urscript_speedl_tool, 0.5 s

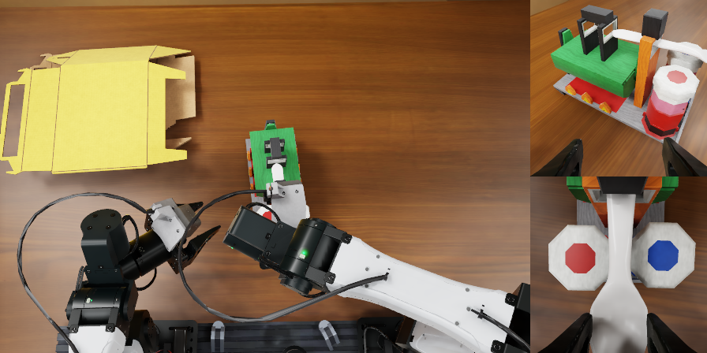R 34 772 145, -3 93 35, 99 -1 11, 34. L -107 772 174, 73 38 56, 60 1 -80, 51. Camera 917, 0 95 31, 100 0 0

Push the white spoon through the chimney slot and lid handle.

speedl(in_tool([0.025, 0.000, 0.010, 0.00, 0.00, 0.00]), a=5) # right
rq_move(172) # right
speedl(in_tool([0.000, 0.000, 0.000, 0.00, 0.00, 0.00]), a=5) # left
rq_move(120) # left
